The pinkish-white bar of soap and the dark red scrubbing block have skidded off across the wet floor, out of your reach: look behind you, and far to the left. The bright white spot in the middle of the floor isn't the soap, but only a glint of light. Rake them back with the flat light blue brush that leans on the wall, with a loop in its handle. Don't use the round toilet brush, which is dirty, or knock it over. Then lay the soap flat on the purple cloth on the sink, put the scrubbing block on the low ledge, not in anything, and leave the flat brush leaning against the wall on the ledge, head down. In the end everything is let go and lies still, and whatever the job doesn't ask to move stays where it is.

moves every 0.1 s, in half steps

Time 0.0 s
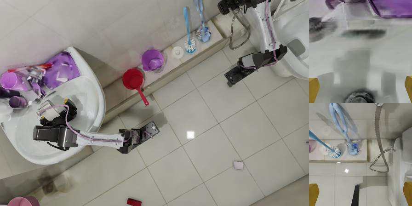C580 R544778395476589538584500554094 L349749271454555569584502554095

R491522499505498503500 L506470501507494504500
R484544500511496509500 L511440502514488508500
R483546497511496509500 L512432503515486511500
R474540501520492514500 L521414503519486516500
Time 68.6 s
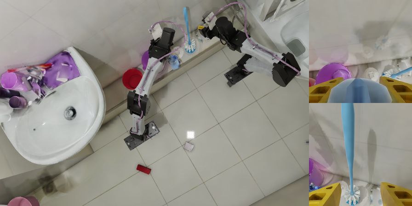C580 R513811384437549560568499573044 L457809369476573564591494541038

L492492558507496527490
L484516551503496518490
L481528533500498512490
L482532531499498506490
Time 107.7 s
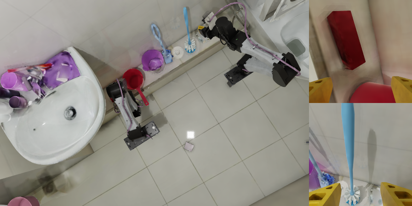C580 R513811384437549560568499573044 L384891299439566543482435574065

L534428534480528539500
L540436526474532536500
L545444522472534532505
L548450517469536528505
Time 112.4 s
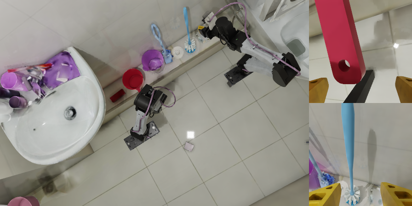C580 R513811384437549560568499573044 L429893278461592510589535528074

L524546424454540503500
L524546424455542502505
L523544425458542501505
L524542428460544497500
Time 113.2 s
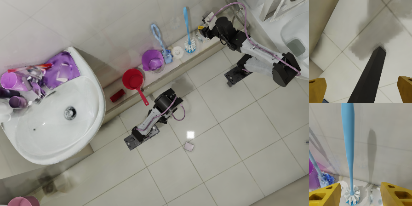C580 R513811384437549560568499573044 L439905263464593501589535472078

L542546453473548482500
L543546454474548480500
L543548454475548479500
L548548454478548478500
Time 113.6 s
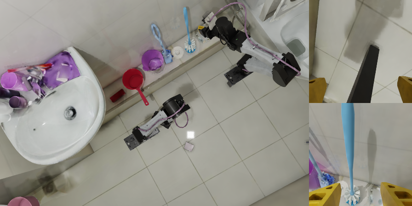C580 R513811384437549560568499573044 L446911258472596502582525448078

L551550456479548476500
L552550454480548475500
L551552456480546475500
L550552455481546473505
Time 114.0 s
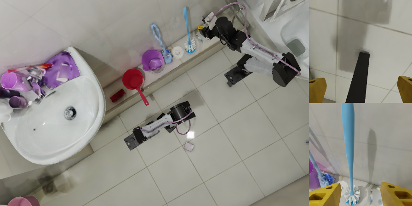C580 R513811384437549560568499573044 L453917254482598502570514430078

L551552453479546472505
L552554451480548470500
L553558450480550470500
L553560445483550469500
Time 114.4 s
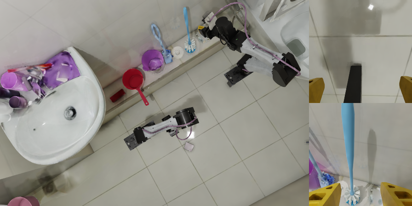C580 R513811384437549560568499573044 L462926248496600499549501413083

L549560443483552469500
L547558439483552469500
L545558438486552469500
L546558437489552471500
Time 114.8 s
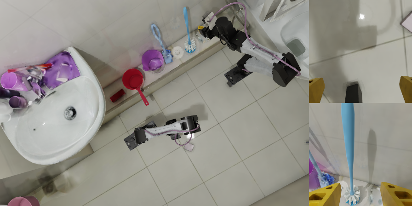C580 R513811384437549560568499573044 L470936241509600495525493403083

L546560434491554472500
L543560435498554476500
L542560436501552478500
L526560432505550487500
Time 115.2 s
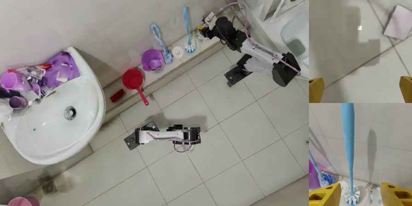C580 R513811384437549560568499573044 L478945231519598493496493400083

L512560428506548494500
L496548447504536500500
L490542450505528503500
L489538456505524503500
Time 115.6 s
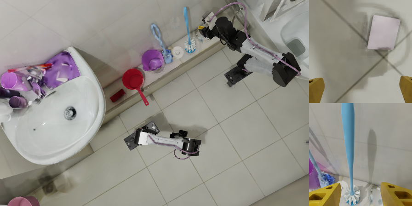C580 R513811384437549560568499573044 L483951222523597492477497403083

L487534462505518503500
L483530462504516505505
L479528472504512505505
L478526478503508506500
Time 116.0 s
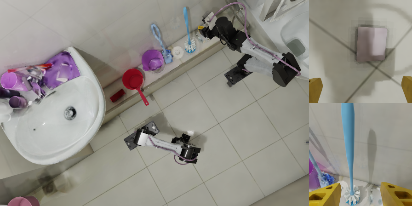C580 R513811384437549560568499573044 L487954215525597493466502406087

L473524482501508505500
L472522488501506505500
L471520495500504507500
L469518501500502507500
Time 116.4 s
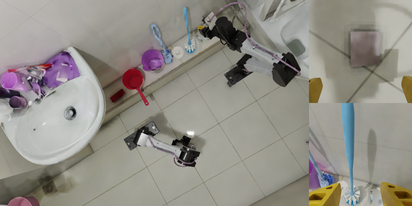C580 R513811384437549560568499573044 L488955211525597494462504408087

L482508499495502504500
L495500493493502500500
L495500493493502500500
L493500492493502500500
L493500492493502500500
L495500493491502499500
L495500493491502499500
L496500491493502500500
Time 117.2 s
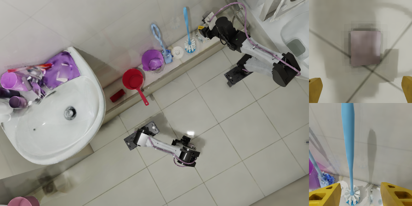C580 R513811384437549560568499573044 L487955211525597494462504408087

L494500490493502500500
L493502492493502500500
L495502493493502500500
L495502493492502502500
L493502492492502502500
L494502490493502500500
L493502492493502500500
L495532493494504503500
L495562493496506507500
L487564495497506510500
